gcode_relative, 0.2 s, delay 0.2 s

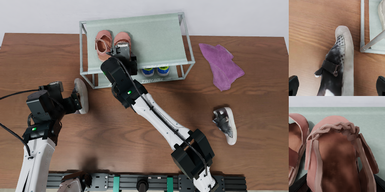R 507 88 221, 91 6 -40, 8 -100 3, 58. L 343 325 148, 67 7 -74, 20 -98 9, 89. Camera 150 6 848, 28 -1 -96, 2 -100 1

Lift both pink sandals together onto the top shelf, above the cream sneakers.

T1 G91 G1 X0.8 Y-1.1 Z-7.1 A-0.1 B0.8 C-0.2 S50.5
T2 G91 G1 X-0.3 Y-0.4 Z-0.3 A0.2 B0.0 C0.2 S89.6
